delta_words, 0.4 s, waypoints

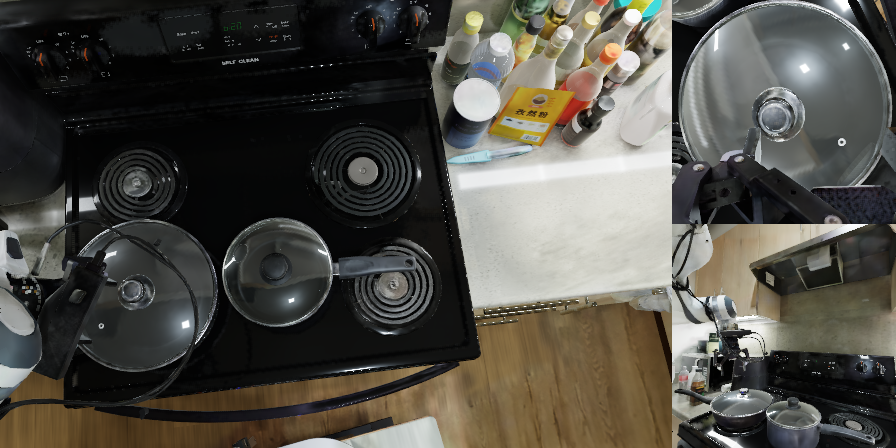R -360 858 96, 25 97 5, -36 14 -92, 87. Camera 1044, 0 96 26, 100 0 0

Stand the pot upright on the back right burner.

R right 79 up 17 away 9 tipaway 1 cw 29 tipleft 13 open 1
